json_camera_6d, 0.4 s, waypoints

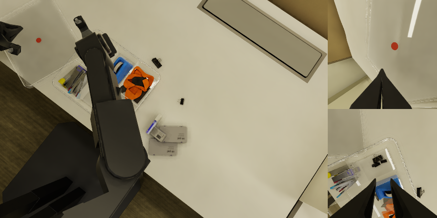R -210 -186 772, -11 -14 98, 87 -49 3, 32. L -516 -289 820, 42 -47 78, -43 65 63, 0. Camera 832, 0 -12 -99
{"right": {"position": [-0.210, -0.186, 0.772], "rotation": [-0.478, -0.861, -0.176, 0.871, -0.490, 0.030], "gripper": 0.032}, "left": {"position": [-0.516, -0.289, 0.820], "rotation": [0.799, 0.597, -0.065, -0.432, 0.647, 0.628], "gripper": 0.000}}

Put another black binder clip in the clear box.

{"right": {"position": [-0.103, -0.125, 0.760], "rotation": [-0.732, -0.673, -0.100, 0.676, -0.737, 0.007], "gripper": 0.033}, "left": {"position": [-0.516, -0.288, 0.820], "rotation": [0.800, 0.596, -0.067, -0.430, 0.648, 0.628], "gripper": 0.000}}
